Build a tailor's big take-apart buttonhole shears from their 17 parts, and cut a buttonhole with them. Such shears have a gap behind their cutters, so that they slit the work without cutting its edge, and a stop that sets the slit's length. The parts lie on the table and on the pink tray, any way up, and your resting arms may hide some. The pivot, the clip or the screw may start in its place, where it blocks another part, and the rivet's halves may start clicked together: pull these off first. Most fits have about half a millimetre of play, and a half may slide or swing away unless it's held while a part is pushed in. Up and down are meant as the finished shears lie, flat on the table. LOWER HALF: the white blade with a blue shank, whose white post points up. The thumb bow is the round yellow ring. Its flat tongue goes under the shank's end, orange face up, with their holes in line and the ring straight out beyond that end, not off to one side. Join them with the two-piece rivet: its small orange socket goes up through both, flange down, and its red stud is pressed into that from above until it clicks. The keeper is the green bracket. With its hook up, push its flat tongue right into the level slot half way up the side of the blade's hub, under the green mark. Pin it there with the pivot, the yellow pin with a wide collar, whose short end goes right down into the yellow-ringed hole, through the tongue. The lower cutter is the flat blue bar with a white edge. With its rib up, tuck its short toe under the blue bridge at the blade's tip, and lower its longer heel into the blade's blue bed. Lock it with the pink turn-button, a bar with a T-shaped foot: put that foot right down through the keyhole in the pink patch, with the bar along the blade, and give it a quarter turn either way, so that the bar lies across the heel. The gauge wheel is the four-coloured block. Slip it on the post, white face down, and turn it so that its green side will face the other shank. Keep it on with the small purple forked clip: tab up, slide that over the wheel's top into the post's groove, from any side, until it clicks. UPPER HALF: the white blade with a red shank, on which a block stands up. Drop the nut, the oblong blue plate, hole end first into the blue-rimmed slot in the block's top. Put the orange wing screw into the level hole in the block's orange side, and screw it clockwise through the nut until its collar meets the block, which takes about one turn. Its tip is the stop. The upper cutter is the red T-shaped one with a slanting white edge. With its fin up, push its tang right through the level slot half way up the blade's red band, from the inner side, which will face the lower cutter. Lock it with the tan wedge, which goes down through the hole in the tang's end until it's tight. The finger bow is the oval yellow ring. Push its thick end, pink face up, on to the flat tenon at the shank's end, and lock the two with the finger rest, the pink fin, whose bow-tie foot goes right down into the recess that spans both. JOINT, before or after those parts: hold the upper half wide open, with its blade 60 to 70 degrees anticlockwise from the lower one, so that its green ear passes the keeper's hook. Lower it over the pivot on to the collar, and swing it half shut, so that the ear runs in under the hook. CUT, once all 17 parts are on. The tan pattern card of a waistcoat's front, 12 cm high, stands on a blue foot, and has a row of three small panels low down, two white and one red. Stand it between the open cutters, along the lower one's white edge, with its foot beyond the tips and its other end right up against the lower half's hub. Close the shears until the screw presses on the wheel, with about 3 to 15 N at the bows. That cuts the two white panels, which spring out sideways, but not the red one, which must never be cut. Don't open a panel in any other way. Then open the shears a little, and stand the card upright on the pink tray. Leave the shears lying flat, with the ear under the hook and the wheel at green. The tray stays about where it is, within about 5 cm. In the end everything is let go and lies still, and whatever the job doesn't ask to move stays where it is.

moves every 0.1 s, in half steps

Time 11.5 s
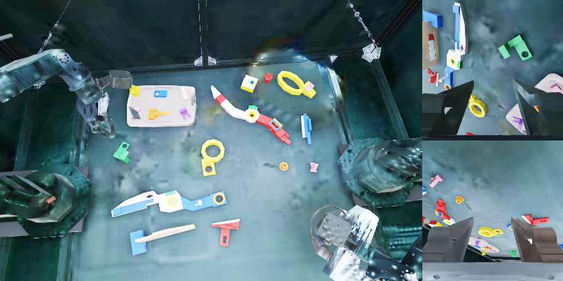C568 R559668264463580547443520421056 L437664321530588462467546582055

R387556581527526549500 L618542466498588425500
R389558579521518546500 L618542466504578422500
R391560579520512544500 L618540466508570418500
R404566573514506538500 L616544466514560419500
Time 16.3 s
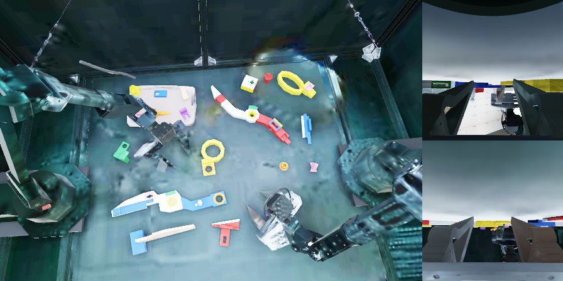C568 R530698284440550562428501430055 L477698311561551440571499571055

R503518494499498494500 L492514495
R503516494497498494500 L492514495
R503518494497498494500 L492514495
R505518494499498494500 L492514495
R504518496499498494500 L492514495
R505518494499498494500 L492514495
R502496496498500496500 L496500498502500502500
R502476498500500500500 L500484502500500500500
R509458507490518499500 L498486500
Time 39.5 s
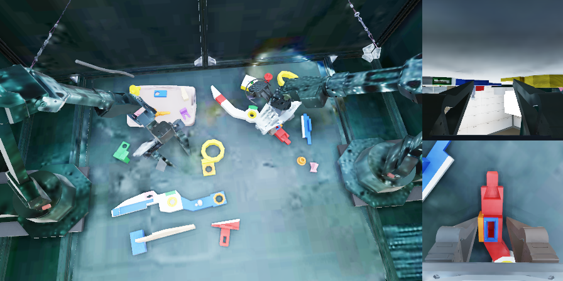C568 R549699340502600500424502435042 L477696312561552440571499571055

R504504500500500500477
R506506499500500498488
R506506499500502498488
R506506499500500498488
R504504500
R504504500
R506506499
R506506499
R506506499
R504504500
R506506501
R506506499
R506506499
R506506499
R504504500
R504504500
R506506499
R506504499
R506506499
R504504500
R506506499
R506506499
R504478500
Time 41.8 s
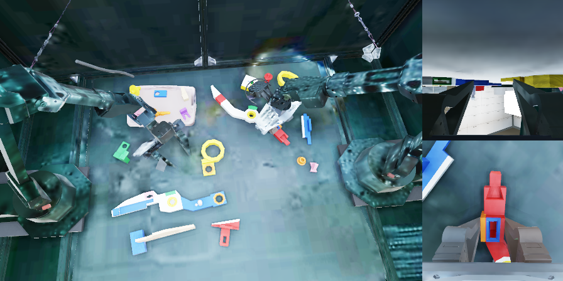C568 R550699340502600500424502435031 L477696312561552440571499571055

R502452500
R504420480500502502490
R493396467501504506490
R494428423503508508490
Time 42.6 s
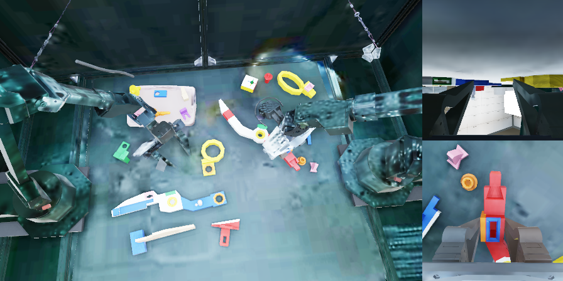C568 R553691315503600500419503441031 L477696312561552440571499571055

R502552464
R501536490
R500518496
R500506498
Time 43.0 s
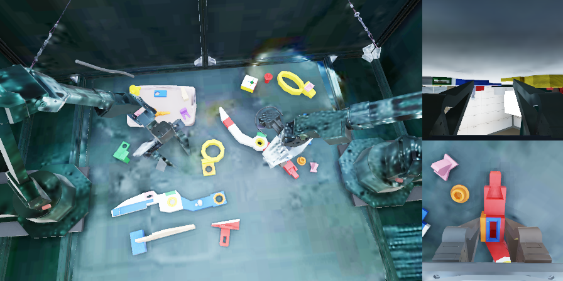C568 R553696313502600500419502441031 L477696312561552440571499571055

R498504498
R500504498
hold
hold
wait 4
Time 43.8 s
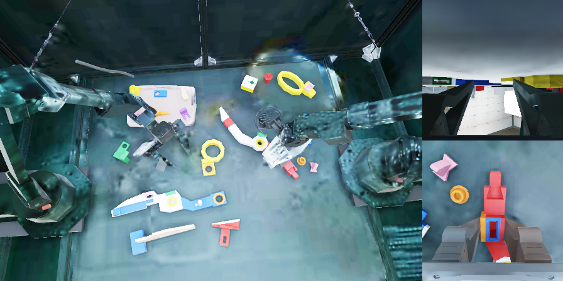C568 R553697313503600500419502442031 L477696312561552440571499571055

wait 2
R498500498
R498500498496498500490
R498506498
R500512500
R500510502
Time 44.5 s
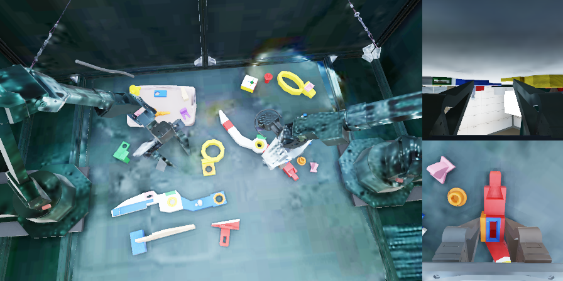C568 R553698312503600499419502441031 L477696312561552440571499571055

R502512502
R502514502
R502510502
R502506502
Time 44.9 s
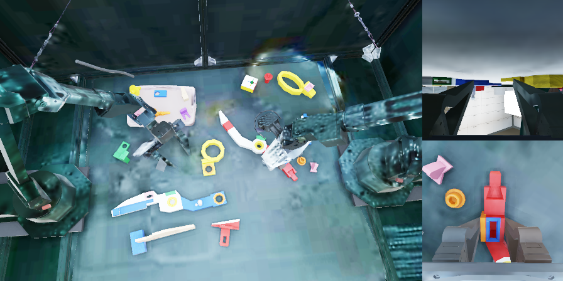C568 R553699312502600499419501441031 L477696312561552440571499571055

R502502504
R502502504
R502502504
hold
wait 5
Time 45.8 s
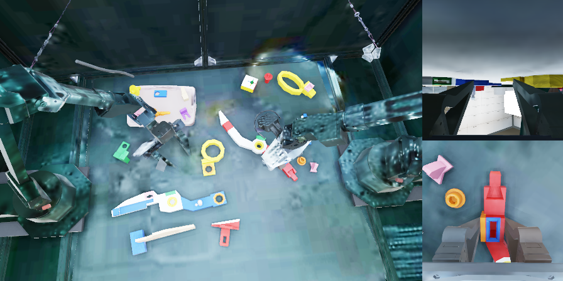C568 R553699312502600499420501441031 L477696312561552440571499571055

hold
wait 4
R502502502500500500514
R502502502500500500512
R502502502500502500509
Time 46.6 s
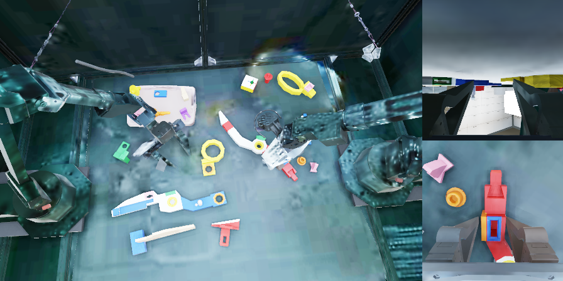C568 R553700312502600499419501441041 L477696312561552440571499571055

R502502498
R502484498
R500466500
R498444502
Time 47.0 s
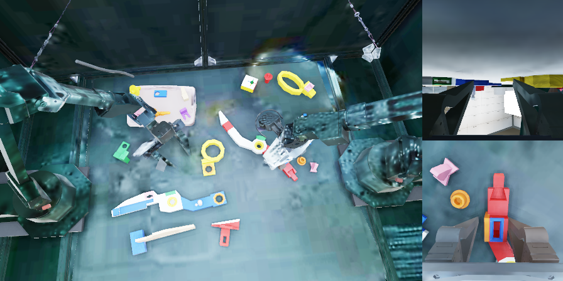C568 R554698312504600498420502441042 L477696312561552440571499571055

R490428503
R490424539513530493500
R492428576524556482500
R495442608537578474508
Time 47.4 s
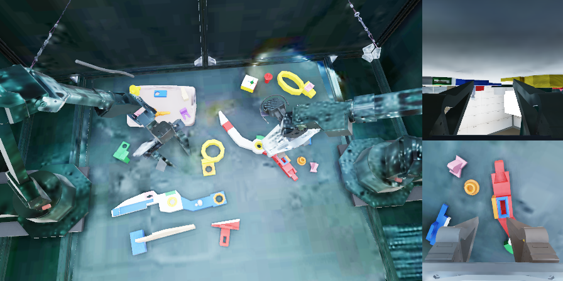C568 R554687320513599505409514461043 L477696312561552440571499571055

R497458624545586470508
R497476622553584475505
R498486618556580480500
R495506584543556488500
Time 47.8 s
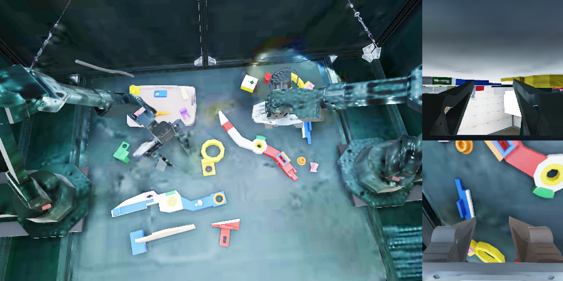C568 R555685339536591522407533517049 L477696312561552440571499571055

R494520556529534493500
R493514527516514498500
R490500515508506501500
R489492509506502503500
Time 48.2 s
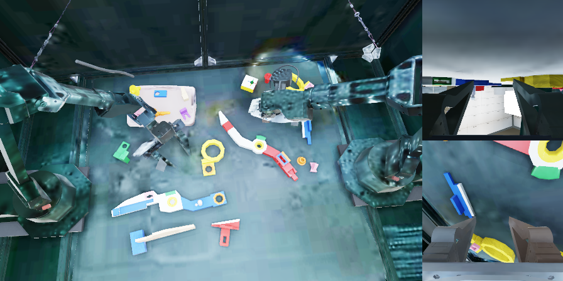C568 R556689343541587526410534528049 L477696312561552440571499571055

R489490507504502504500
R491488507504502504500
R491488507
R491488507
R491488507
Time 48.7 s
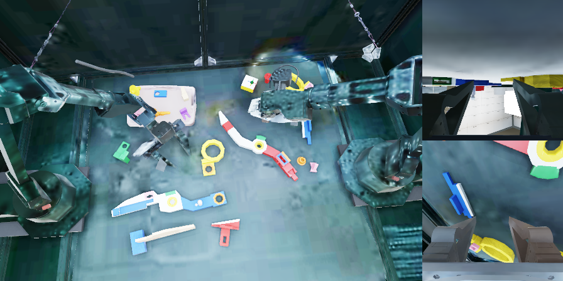C568 R555689344541587526410534528049 L477696312561552440571499571055

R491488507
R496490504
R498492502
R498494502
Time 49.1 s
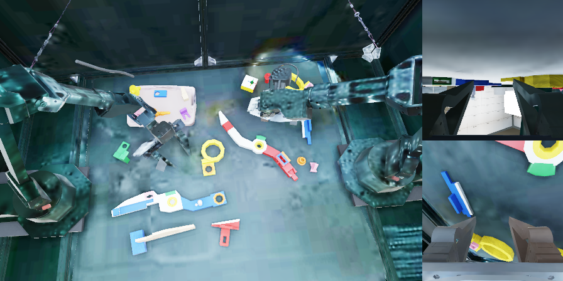C568 R555688344541587527410533529049 L477696312561552440571499571055

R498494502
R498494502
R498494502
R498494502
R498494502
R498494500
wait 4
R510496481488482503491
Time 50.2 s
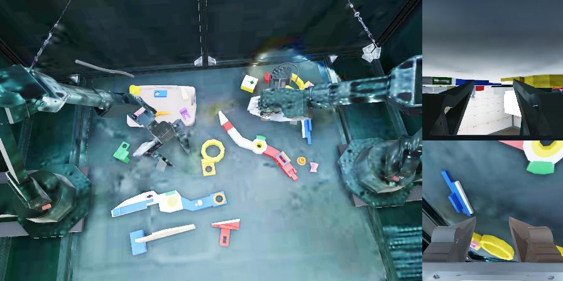C568 R554687344539588527410532528048 L477696312561552440571499571055

R522496460478464504491
R544494426463438508494
R560496402455420509500
R566496388454410515500
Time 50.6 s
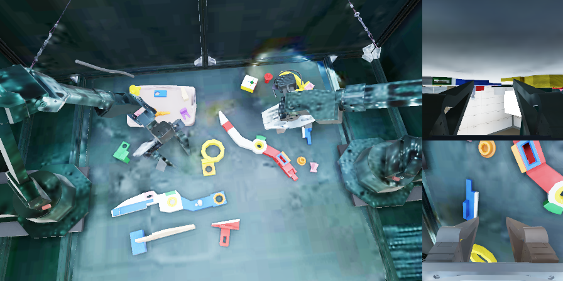C568 R560685335527594520405529492041 L477696312561552440571499571055

R570500383456408518500
R570512385462410520500
R568522388468412521500
R551538417478436516500
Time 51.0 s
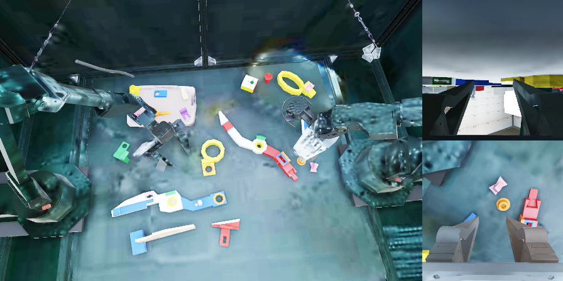C568 R571684316506600506423508436041 L477696312561552440571499571055

R536550445487460509500
R523542472492482501500
R514528485494492497500
R511516491496496496500
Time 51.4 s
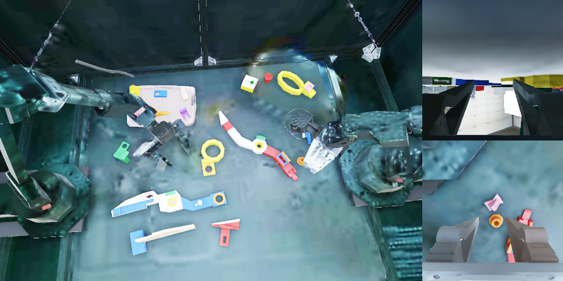C568 R574688310499600501434500424041 L477696312561552440571499571055

R511514493498498496500
R511514493499498494500
R511514493499496494500
R511514493497496494500
R511516493497498494500
R511514493499498494500
R511514493499498494500
R511516495499498494500
R511516493497498494500
R511514495497498494500
R511514495499498494500
R511514495499498494500
R492520503499498494500
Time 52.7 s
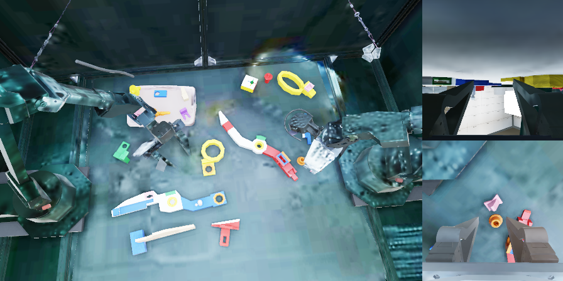C568 R574689310499600501435500424041 L477696312561552440571499571055

R477524512
R473520511
R479526508
R483532504
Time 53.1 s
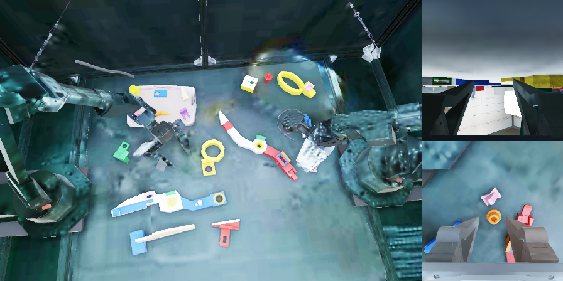C568 R570691312500600501435501424041 L477696312561552440571499571055

R487534505
R489530505
R494524501
R498522500
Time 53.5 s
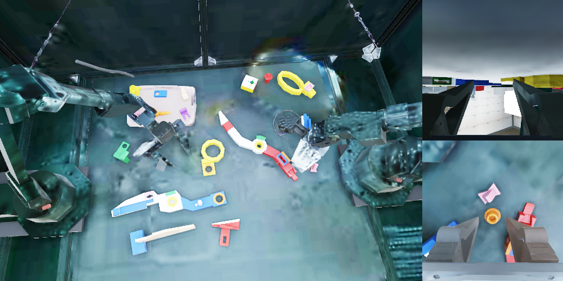C568 R568694312500600501435501424041 L477696312561552440571499571055

R500524498
R502526498
R504528496
R508526497
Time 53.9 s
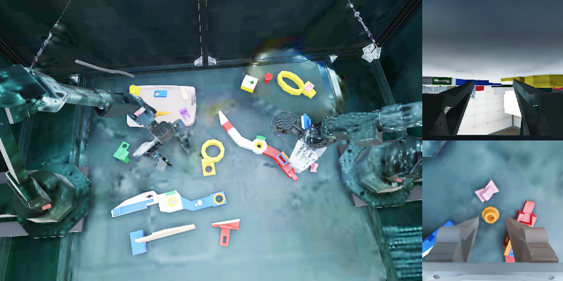C568 R567697313498600501435500424041 L477696312561552440571499571055

R513522495
R515518495
R515518495497498494500
R517518496497498494500
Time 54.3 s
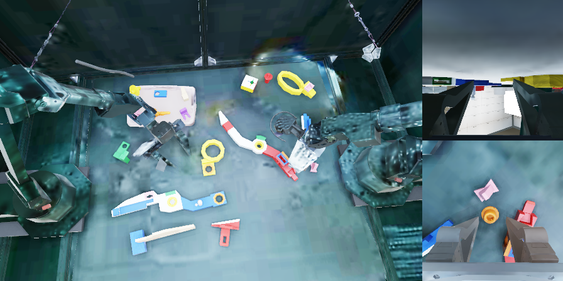C568 R567697313498600501435500424041 L477696312561552440571499571055

R515516495497498494500
R515516493499500494500
R515516495
R515516495499500494500
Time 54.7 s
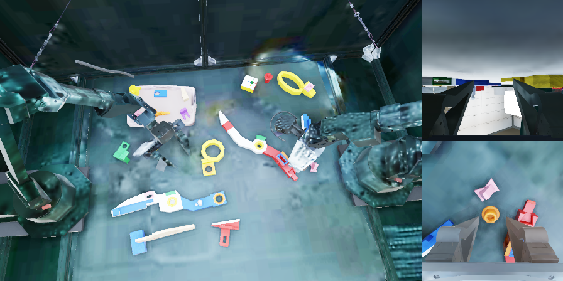C568 R567697313498600501435500424041 L477696312561552440571499571055

R515516493497498494500
R515516493497498494500
R515516495497498494500
R515516493497498494500
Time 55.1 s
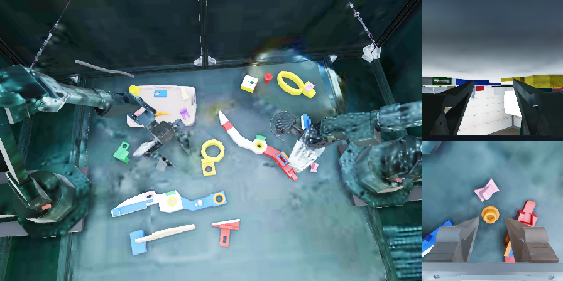C568 R567697313498600501435500424041 L477696312561552440571499571055

R515516493499500494500
R519520494497500494500
R525524493497498492500
R525526491497498490500
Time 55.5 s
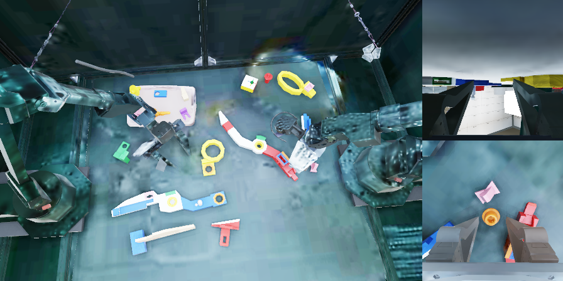C568 R567698313499600501435500424041 L477696312561552440571499571055

R521522492497498490500
R519520494497498492500
R511510495498500496500
R506504499
R506504497
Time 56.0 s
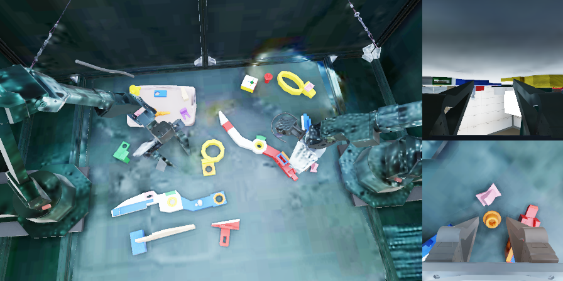C568 R568699313500600501435500424041 L477696312561552440571499571055

R504506496
R502506496
R502506496
R502506498
R502506498
R502506496
R502506496
R502506496
R502506496
R502506498
R502506498
R500506496
R502506496
R500506496
R502506498
R502510496498498500500
R502512496
R504512496
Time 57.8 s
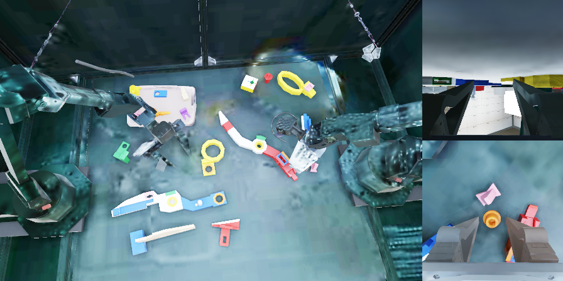C568 R568698313499600501435500424041 L477696312561552440571499571055

R507512495
R508510497
R508506497
R508506497
R506506497
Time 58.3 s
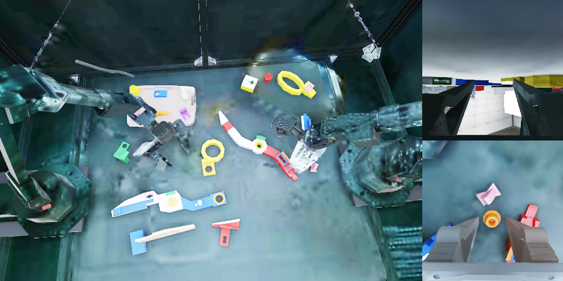C568 R568698313499600501435500424041 L477696312561552440571499571055

R506508497
R504508496
R506508497
R504508496
R506508497
R506508497
R506508497
R506508497
R506508497
R504508496
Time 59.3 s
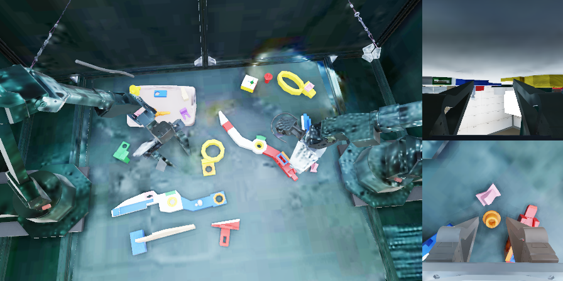C568 R568698313500600500436500423041 L477696312561552440571499571055

R504506498
R504506498
R504506498
R504504498
R504504498
R504504498
R504504498
R504504498
R504504498
R504504498
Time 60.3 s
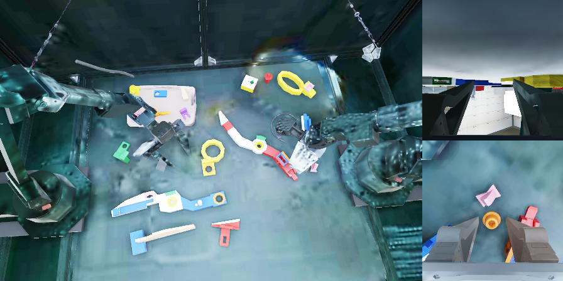C568 R568699312500600500436500423041 L477696312561552440571499571055

R504504500
R504502500
hold
hold
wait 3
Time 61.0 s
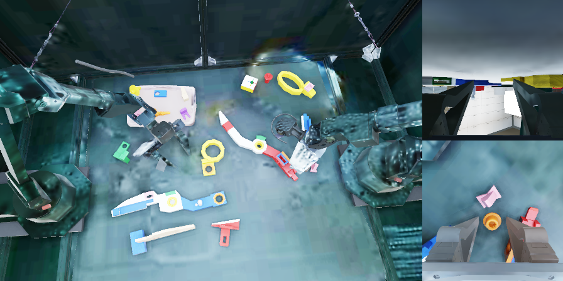C568 R568699312501600500436500423041 L477696312561552440571499571055

R500502500502500500469
R500502500502500500469
R500500500500500500481
R500502498500500500491
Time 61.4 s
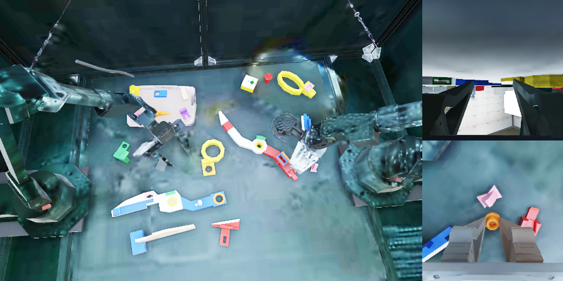C568 R569699312500600500436500423019 L477696312561552440571499571055

R500502498500500500491
R500502500500500500491
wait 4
R498478498
R498452498
R467428489500494500490
R432414479502488504490
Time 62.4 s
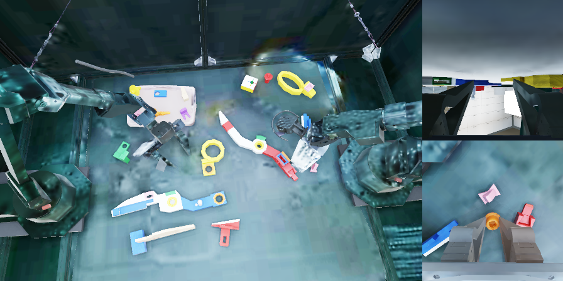C568 R569694312502600500436501423019 L477696312561552440571499571055

R413430469502484504490
R411450467502482504490
R411466469502484502490
R432474477500488502490
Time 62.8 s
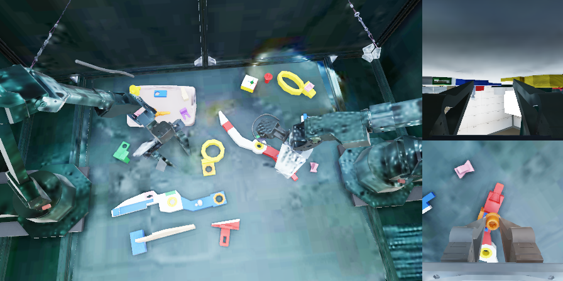C568 R554685307502600500445501417019 L477696312561552440571499571055

R432482477500488504490
R422486474500488504490
R413486467502484504490
R430486473502488504490
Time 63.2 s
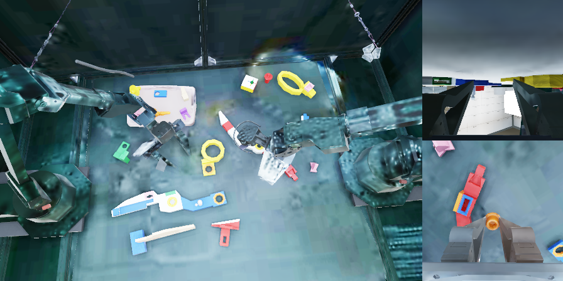C568 R543685303503600500451501413019 L477696312561552440571499571055

R432492473502486504490
R422498472500486504490
R413500469500484504490
R432496475500486504490
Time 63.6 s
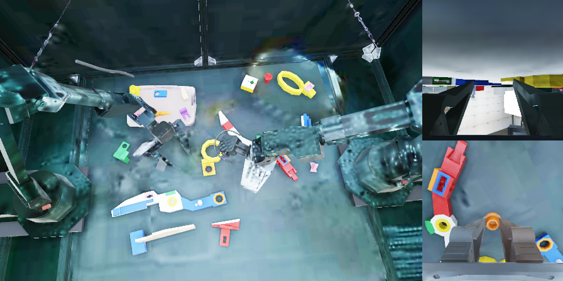C568 R532687299503600501458502409019 L477696312561552440571499571055

R440504476502488504490
R444510478502490504490
R446512478499490506490
R452510479499490506490
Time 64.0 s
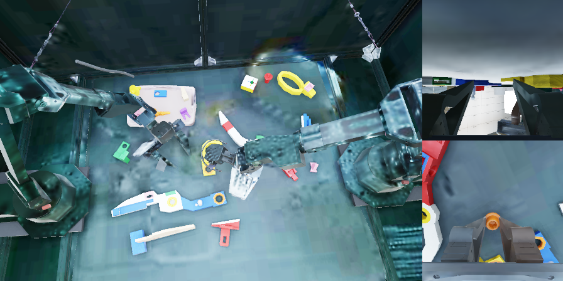C568 R525692296504600501463502407019 L477696312561552440571499571055

R457504484499492506490
R469502487499494506490
R477500490499498506490
R483498492499498506490
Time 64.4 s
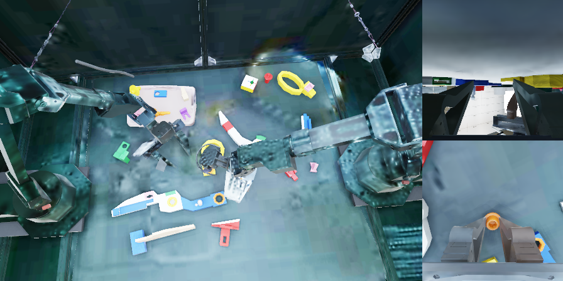C568 R522696296505600501465502406019 L477696312561552440571499571055

R483498492499498506490
R483498492499498506490
R485500492499498506490
R487496493
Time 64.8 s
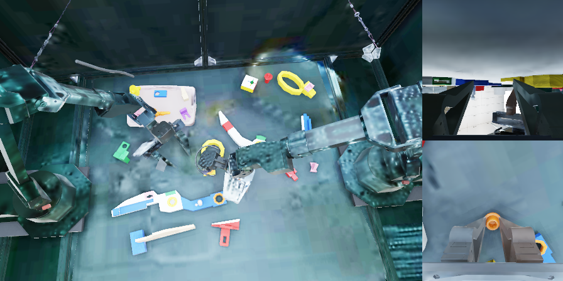C568 R521698296504600501465502406019 L477696312561552440571499571055

R487490493
R489486493
R491486493
R491486493
R491486493
R491484493
R491486493
R491486493
R491486493
R491486493
R491486493
R491486493
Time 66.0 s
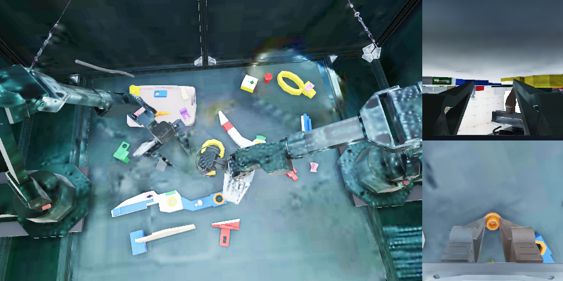C568 R521698295504600501466502406019 L477696312561552440571499571055

R490486495
R492488497
R492488499
R494490499
R494488499
R494488499
R494488499
R494490499
R496490500
R496490500
R496490500
R496490500
R496490500
R496490500
R496490500
R496490500
R496490500
R496490500
R494490499
R492492499
R492496499
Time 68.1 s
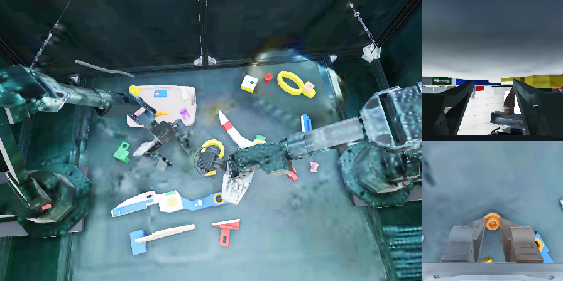C568 R520698295503600501466502406019 L477696312561552440571499571055

R496504500
R498510500
R500516500
R504514500
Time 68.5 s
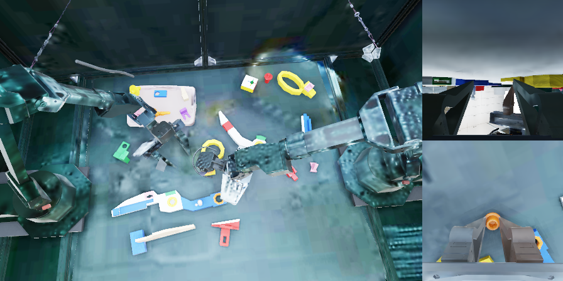C568 R519698295501600500466501406019 L477696312561552440571499571055

R506510501
R508510501
R508508501
R508508501
R506506501
R506508501
R508506501
R506506501
R506506501
R506506501
R506506501
R506506501
R506506501
R504506500
R504504500
R504504500
R504504500
R504504500
R504504500
R504504500
R504504500
R504504500
R504504500
R504504500
R504504498
R502504498
R502504500502500498514
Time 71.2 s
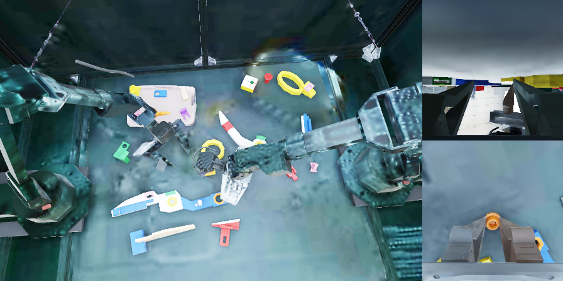C568 R519699295501600501466501406020 L477696312561552440571499571055

R504506500502500498514
R502504498500500498511 L485486492501506506500
R500504496 L465472484503514510500
R500486496 L441468472510532523500
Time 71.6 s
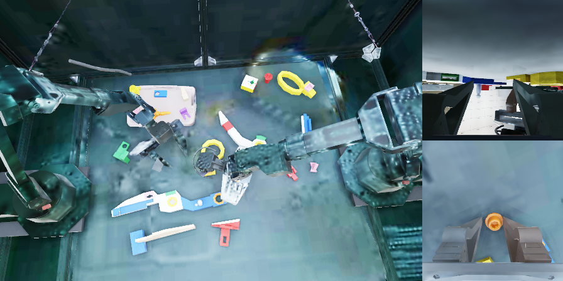C568 R519699295501600501467502406031 L473694310554555437575502567055

R500468496 L420474462515546534500
R500446502 L424482460524554543500
R495428510499502506500 L440486462532556543500
R494412542499502510500 L465488468542554541500
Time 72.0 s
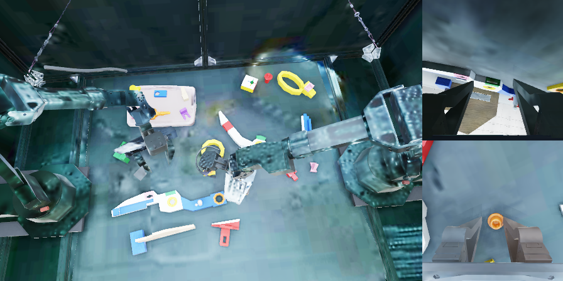C568 R523694295506600501467503406032 L460691304518574435588517544055

R499406572499502510500 L485490474548550539500
R507410603499504508500 L510490483557546532500
R512418614499506508500 L529490489562542526500
R515426610501504508500 L555492498567538517500
